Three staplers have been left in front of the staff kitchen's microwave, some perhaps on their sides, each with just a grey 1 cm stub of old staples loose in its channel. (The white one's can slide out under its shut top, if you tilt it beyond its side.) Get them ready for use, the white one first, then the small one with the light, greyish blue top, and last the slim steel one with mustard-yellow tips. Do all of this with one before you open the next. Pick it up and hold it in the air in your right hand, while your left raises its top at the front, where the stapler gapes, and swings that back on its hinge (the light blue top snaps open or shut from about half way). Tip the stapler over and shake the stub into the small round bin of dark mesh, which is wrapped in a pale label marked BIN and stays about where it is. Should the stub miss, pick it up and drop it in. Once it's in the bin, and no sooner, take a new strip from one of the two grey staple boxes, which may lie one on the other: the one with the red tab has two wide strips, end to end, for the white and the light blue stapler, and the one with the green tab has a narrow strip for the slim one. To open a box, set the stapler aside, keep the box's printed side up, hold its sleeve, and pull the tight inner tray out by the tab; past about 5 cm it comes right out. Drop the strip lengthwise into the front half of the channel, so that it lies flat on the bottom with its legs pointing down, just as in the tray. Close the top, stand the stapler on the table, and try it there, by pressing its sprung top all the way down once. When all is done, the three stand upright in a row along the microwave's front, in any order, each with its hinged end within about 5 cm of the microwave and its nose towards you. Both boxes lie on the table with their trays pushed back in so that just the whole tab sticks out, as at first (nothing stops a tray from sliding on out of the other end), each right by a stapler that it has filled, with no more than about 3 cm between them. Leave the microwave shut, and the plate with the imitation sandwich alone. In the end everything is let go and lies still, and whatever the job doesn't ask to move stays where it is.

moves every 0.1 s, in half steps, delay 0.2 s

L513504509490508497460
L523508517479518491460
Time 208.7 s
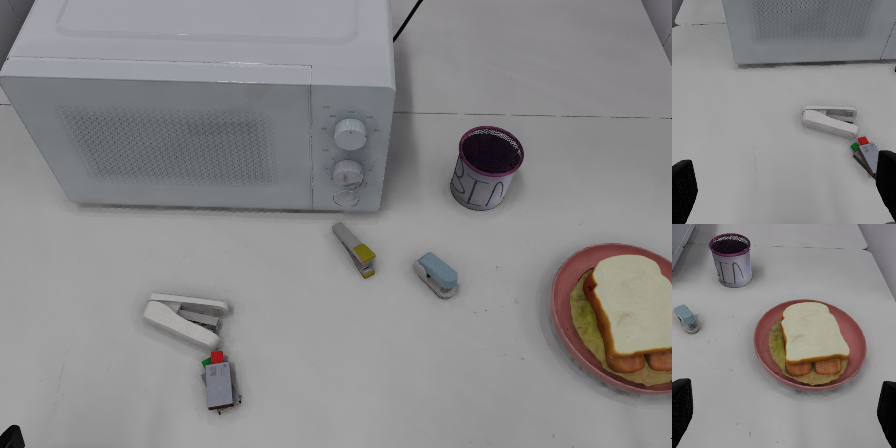C557 R582616274507551586600497494100 L428616278507550586600496493100

L552526537453528487466
L575538552435532480485
L571548552433520484495
L567540542449510489500
L573554548446496495500
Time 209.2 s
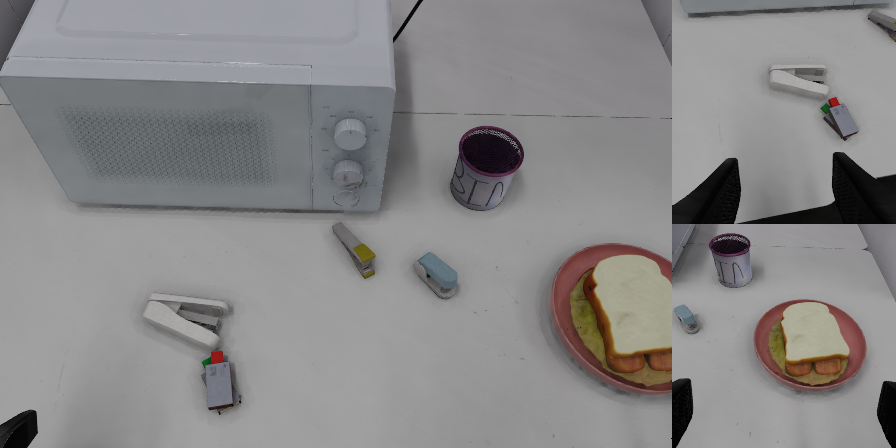C557 R582616274507551586600497494100 L437624284525576560597484479050

L576576558440484506500
L584596563435478512500
L584608561443474517500
L582612559451470521500
L578614557463472520500
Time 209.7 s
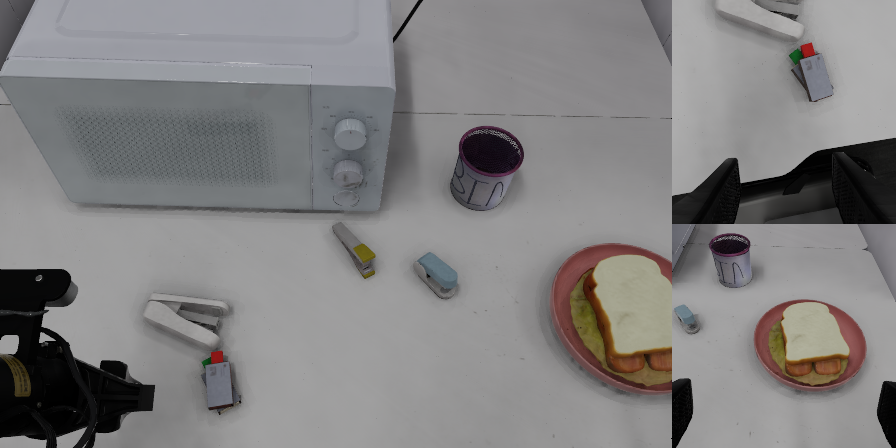C557 R582616274507551586600497494100 L451640293519595525598482493050

L576612558471474520500
L561590546483480515500
L548570535489486511500
L529538520494492506500
L515516511
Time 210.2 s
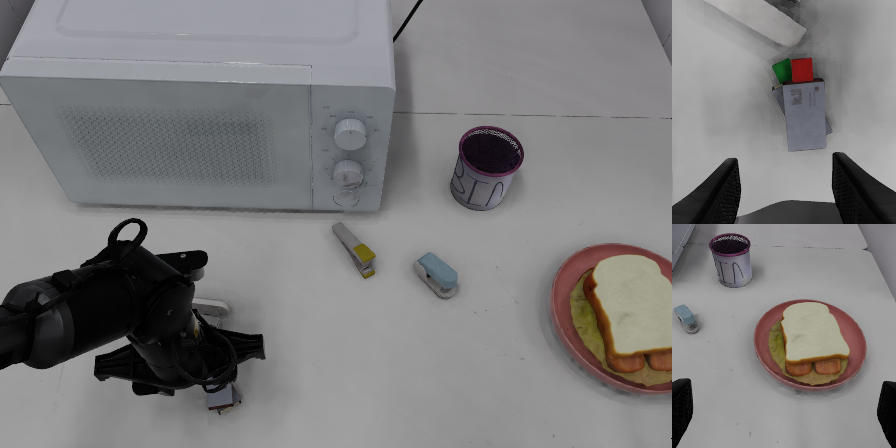C557 R582616274507551586600497494100 L465663303501600501599499513050

L506504504
L504500502
L504500502
L504500502
hold
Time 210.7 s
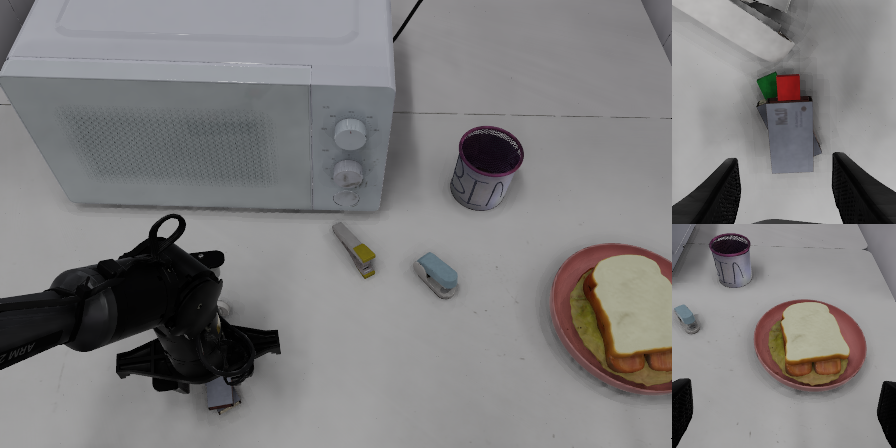C557 R582616274507551586600497494100 L467666305499600499599501515050

hold
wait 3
L500506500
L500514500
L500526500502498500500
L502538502
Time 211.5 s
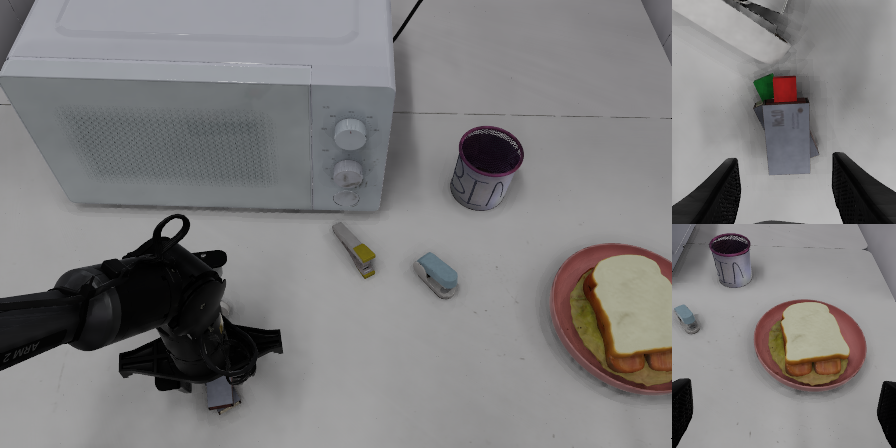C557 R582616274507551586600497494100 L467667305499600499599501515050

L500542498
L498542496498498500500
L496530494
L496520494
L496510494
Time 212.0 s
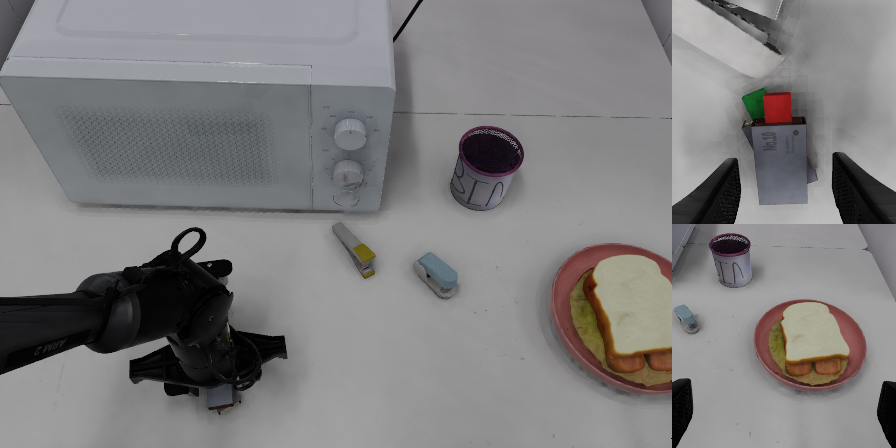C557 R582616274507551586600497494100 L468673306499600500599501516050

L494508494
L494506492
L494506494
L494506492
L496504494
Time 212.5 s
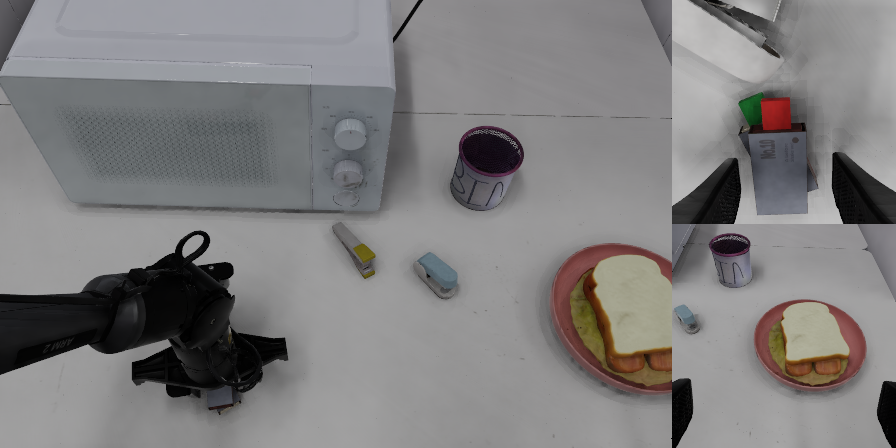C557 R582616274507551586600497494100 L468674306499600500599501516050

L498502496500498500472
L500500498500498500472
L500500500500500498487
L500500500500500498493
L500500500500500500493
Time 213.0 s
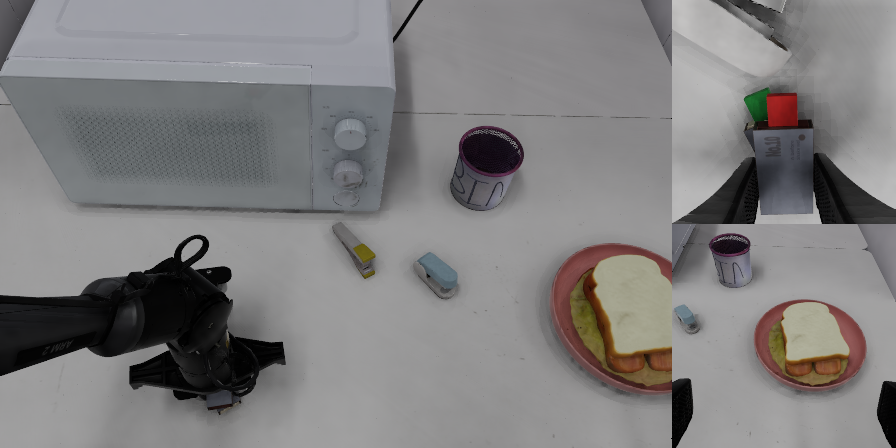C557 R582616274507551586600497494100 L468675305499600500599501516030

L500498500500500500493
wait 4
L500490500
L500480500
L508468496500512500490
L513460491500526500490
L525468486502556500504
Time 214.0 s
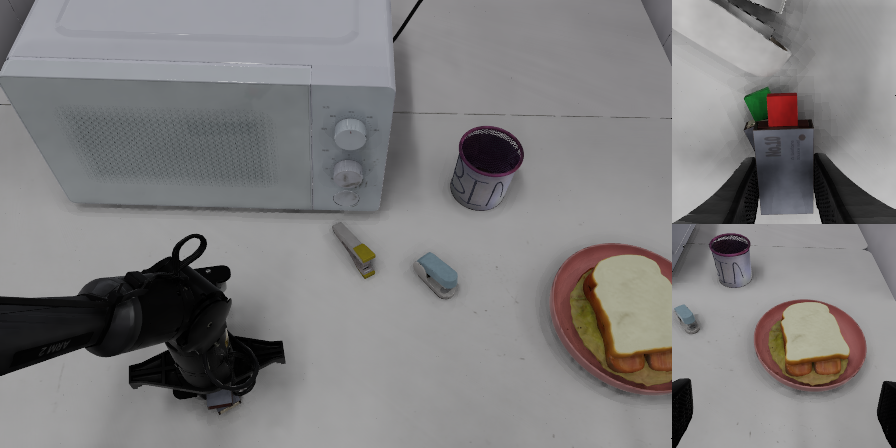C557 R582616274507551586600497494100 L468674305499600500599501516030

L535480482502578500500
L539490482502594500490
L539494482502600500490
L539498482502602500504
L539502482502602500500
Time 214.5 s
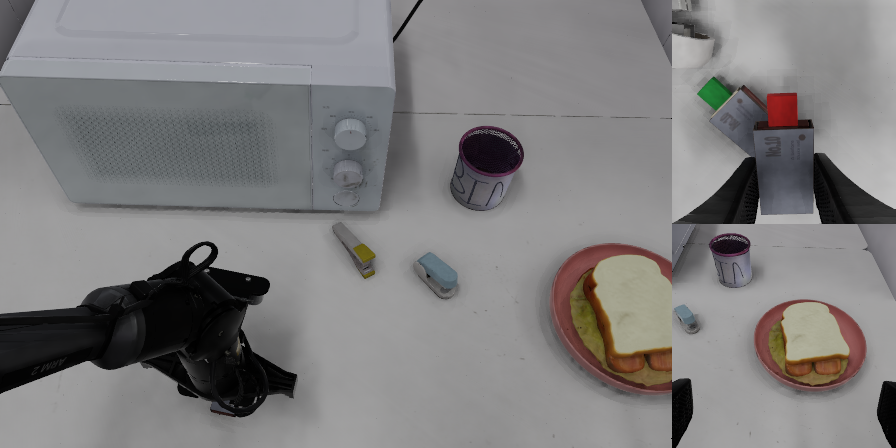C557 R582616274507551586600497494100 L473671301499600500594501465030

L539506482500600502490
L539508482500600502490
L541510480500598500504
L543510479502594500500
L537516484502570500490
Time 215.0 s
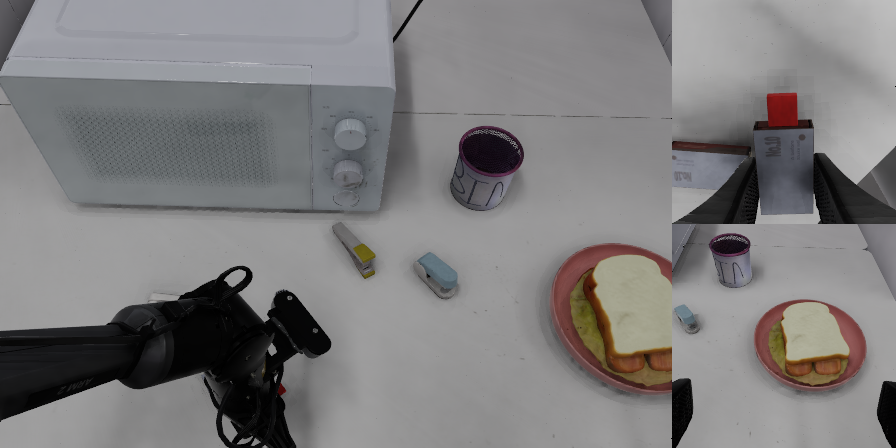C557 R582616274507551586600497494100 L478672297499600500554501416030

L532522492502548498490
L520526499502524498504
L514526503502512498500
L512520503502504498490
L508516502
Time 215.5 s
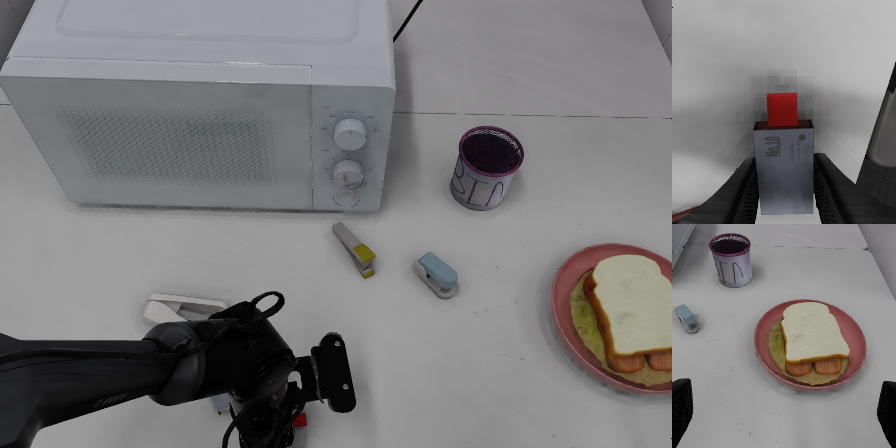C557 R582616274507551586600497494100 L483676294499600500516500401030

L504510500500500500504
L502506498
L502504498
L502504498500502500490
L502504498500502500504
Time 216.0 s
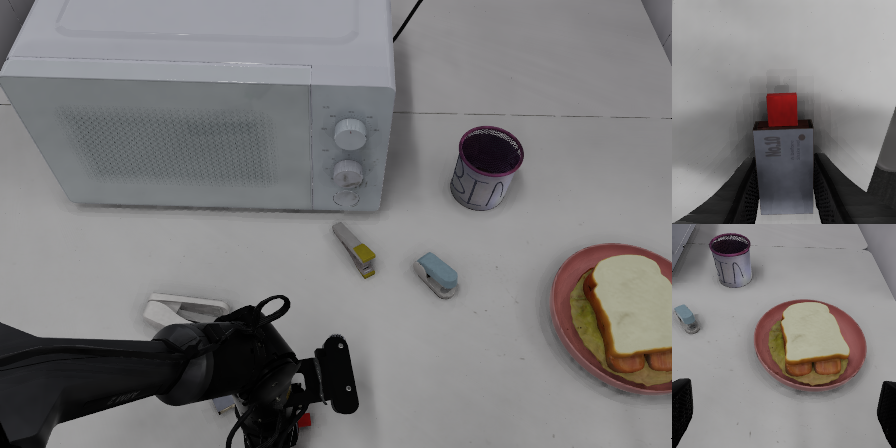C557 R582616274507551586600497494100 L484678295500600500516501401030

L502504498
L502502498500500500516
L500502498500500500516
L500502498500500500509
L500500500
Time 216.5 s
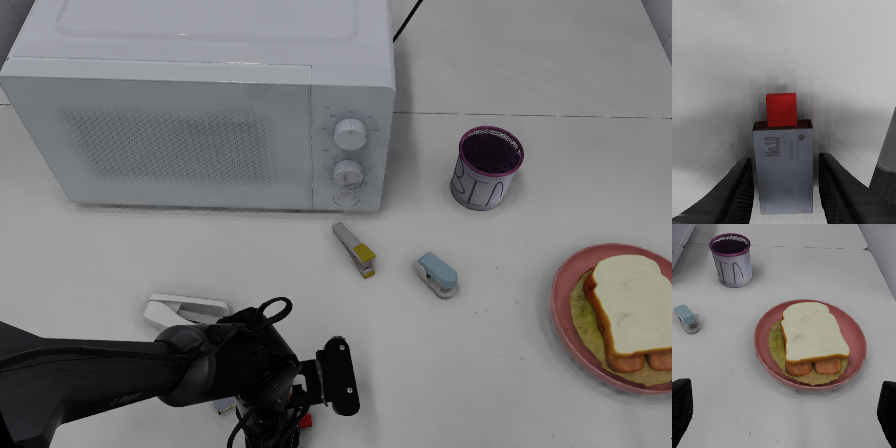C557 R582616274507551586600497494100 L484678295500600501515501401040

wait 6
L500490500
L500480500
L498462500
L500442502
L487444517500502500500
L472454532500504500500
L439468560500512500513
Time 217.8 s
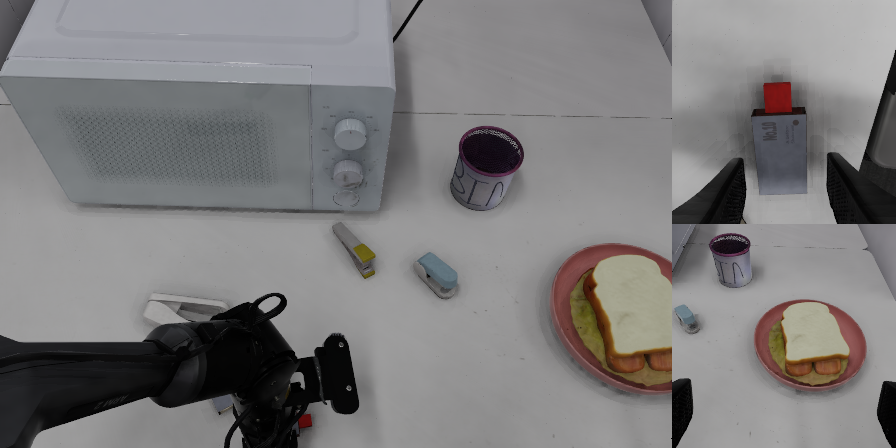C557 R582616274507551586600497494100 L484673294499600500515500401044

L415474581502516500513
L399478594502522500506
L391482595502526500500
L387482595502528500500
L390480599502528500500
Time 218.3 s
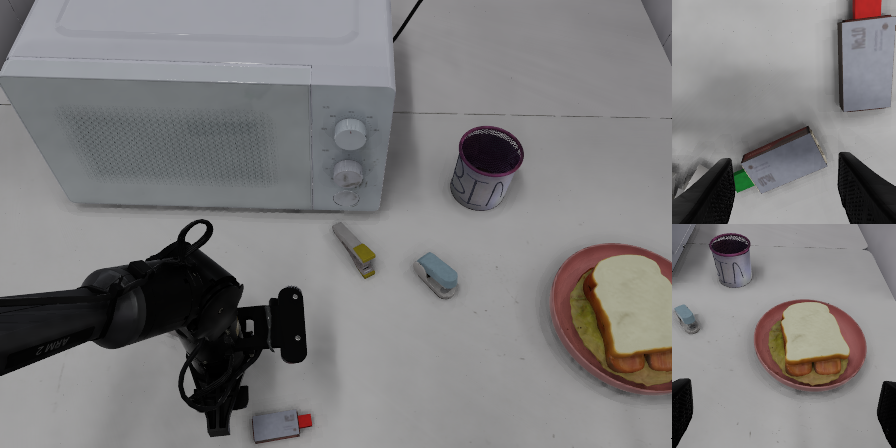C557 R582616274507551586600497494100 L467669310499600500505500400057

L393484595500526502500
L397488588500524502500
L422492563498518502500
L446494541498512502500
L473496518498506502500
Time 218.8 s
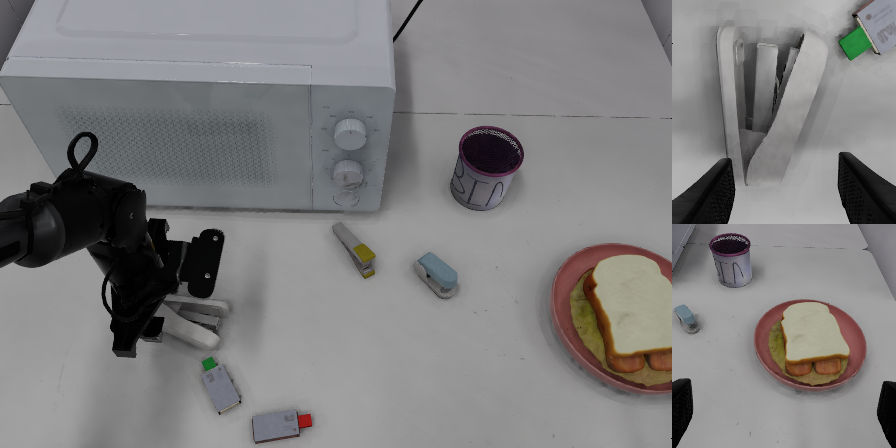C557 R582616274507551586600497494100 L447667327500600501490501400057

L488496507
L494496502
L494496502
L494496502
L494496502
L496496502
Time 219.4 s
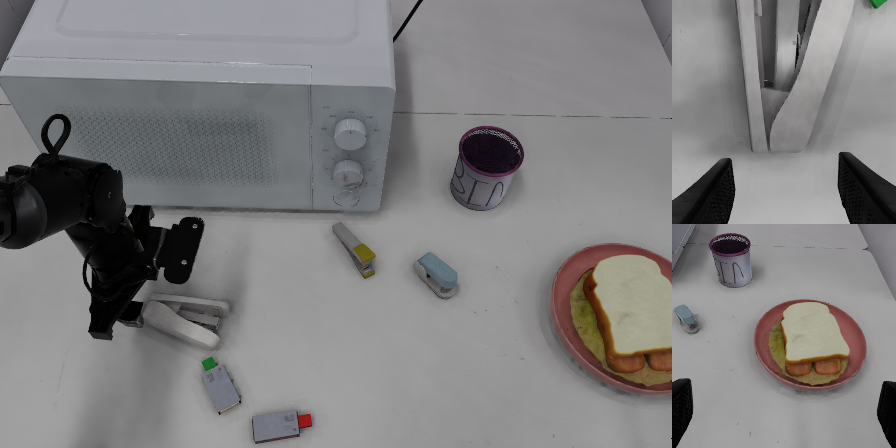C557 R582616274507551586600497494100 L443667331500600501487501401057

L496498502
hold
hold
hold
hold
